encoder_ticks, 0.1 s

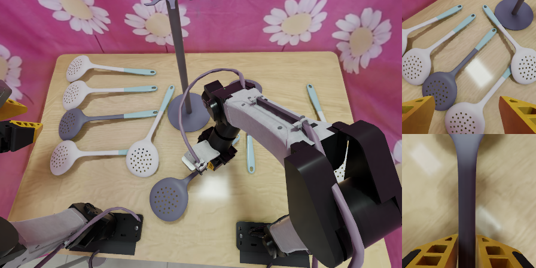R joints 29 101 63 -64 -26 -110, 185 -44 47, -39 29 -87, 68 73 -6, 15. L joints 53 82 79 -89 42 92, 223 349 224, 53 -40 -75, -61 -79 0, 60. Camera 64 -47 614, 34 5 -94, 6 -100 -3
2373,3200,2759,1319,1755,797,15,2656,2978,2949,1037,2523,3096,60

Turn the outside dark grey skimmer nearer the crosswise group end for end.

2347,3104,2785,1256,1748,840,9,2656,2978,2949,1037,2523,3096,60
